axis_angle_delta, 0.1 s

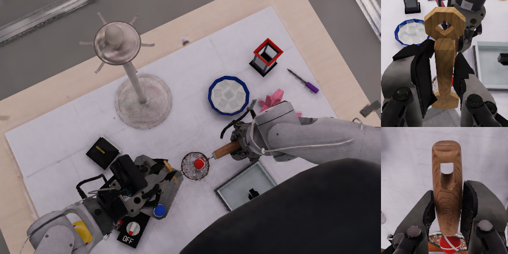R 318 -154 43, 19 19 -96, -98 0 -19, 23. L 313 27 231, 16 -95 -25, -98 -17 2, 14. Camera 195 35 1134, 19 -10 -98, -45 -89 0

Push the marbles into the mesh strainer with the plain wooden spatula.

right position: 0.0 -1.8 2.6; rotation: 0.00 0.09 -1.00 6.4; gripper: 0.8
left position: 0.0 0.3 0.6; rotation: 0.49 -0.85 -0.20 0.2; gripper: 0.0
